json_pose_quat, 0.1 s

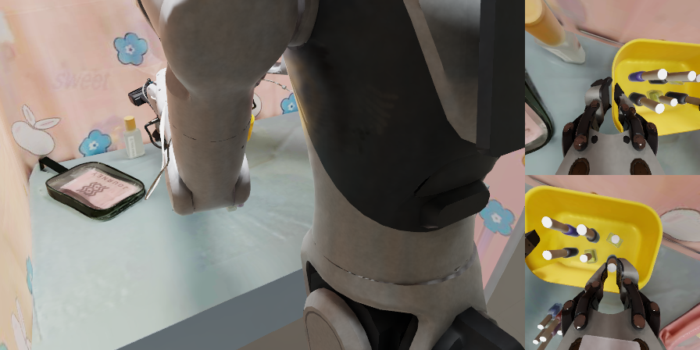R 578 -16 85, 47 17 -86, 34 -94 0, 15. L 576 152 55, 63 -4 -78, 17 -97 19, 3. Camera -340 380 582, 72 -40 -57, -48 -88 1
{"right": {"position": [0.578, -0.016, 0.085], "rotation": [0.046, -0.950, -0.168, -0.258], "gripper": 0.015}, "left": {"position": [0.576, 0.152, 0.055], "rotation": [0.063, 0.936, 0.115, 0.328], "gripper": 0.003}}

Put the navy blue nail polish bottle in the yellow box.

{"right": {"position": [0.576, -0.015, 0.080], "rotation": [0.045, -0.951, -0.170, -0.256], "gripper": 0.000}, "left": {"rotation": [0.064, 0.936, 0.115, 0.328], "gripper": 0.000}}
